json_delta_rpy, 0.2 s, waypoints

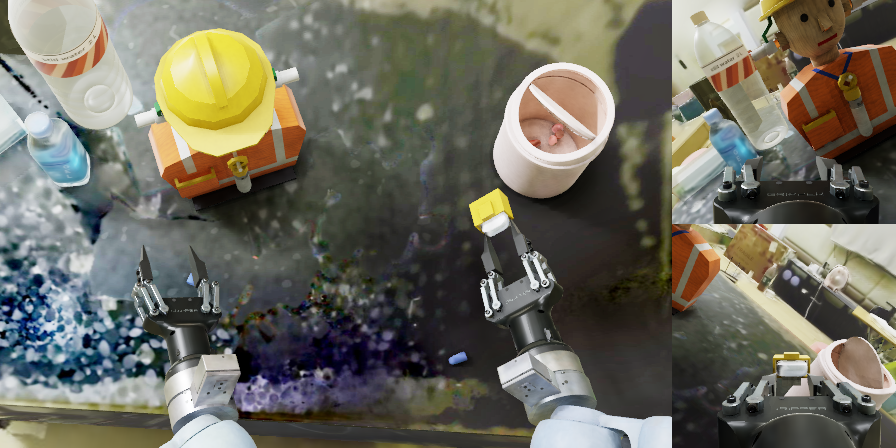R 451 -246 148, 94 -3 -34, 17 -82 55, 34. L 519 166 113, 95 10 -31, -5 -89 -45, 60. Camera 160 19 1231, 30 -6 -95, -19 -98 0

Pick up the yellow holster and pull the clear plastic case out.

{"right": {"position": {"x": 8.2, "y": 30.9, "z": 14.0}, "rotation": {"roll": -8.9, "pitch": -3.5, "yaw": 11.3}, "grip": 0.00}, "left": {"position": {"x": 3.0, "y": -17.8, "z": -18.6}, "rotation": {"roll": 14.0, "pitch": -6.2, "yaw": -4.4}}}
